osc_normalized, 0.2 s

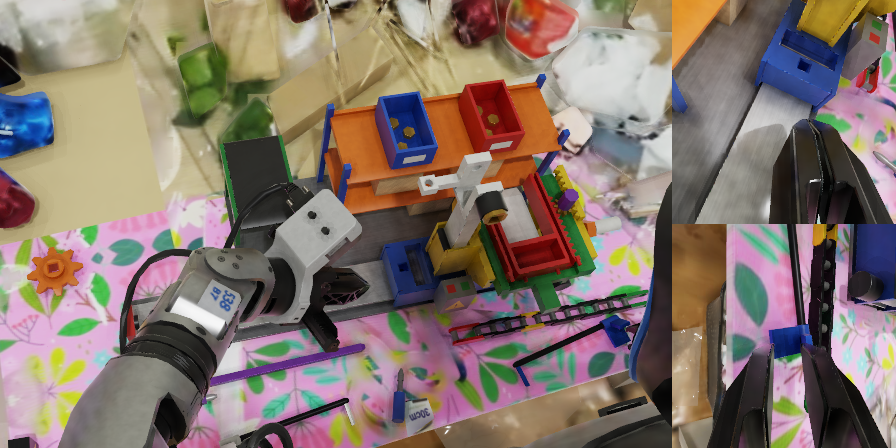R 144 -223 23, 50 50 -70, 81 2 59, 15. L 256 33 48, 5 -80 -59, -92 -26 28, 0. Camera 20 194 715, 40 -21 -89, -28 -95 10

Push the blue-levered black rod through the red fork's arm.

[0.027, -0.012, 0.027, -0.002, 0.044, 0.051, 0.61, 0.000, 0.000, 0.000, 0.000, 0.000, 0.000, 1.00]
